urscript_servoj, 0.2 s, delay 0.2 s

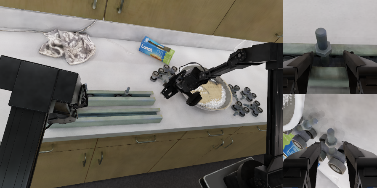R joints -4 49 16 45 -21 95, 528 -387 51, 60 -30 -74, -32 75 -57, 30. L joints -26 55 11 -26 -37 13, 538 93 50, 84 -12 -53, -15 -99 -1, 40. Camera 29 193 710, 51 -46 -73, -37 -88 30
servoj([-0.0663, 0.8510, 0.2723, 0.7842, -0.3591, 1.6592]) # right
rq_move(137) # right
servoj([-0.4465, 0.9522, 0.1935, -0.4468, -0.6409, 0.2226]) # left
rq_move(98) # left

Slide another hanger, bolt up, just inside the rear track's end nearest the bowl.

servoj([-0.0909, 0.9446, 0.1588, 0.7719, -0.3395, 1.6451]) # right
rq_move(136) # right
servoj([-0.4476, 0.9857, 0.1973, -0.4578, -0.6245, 0.2173]) # left
rq_move(99) # left
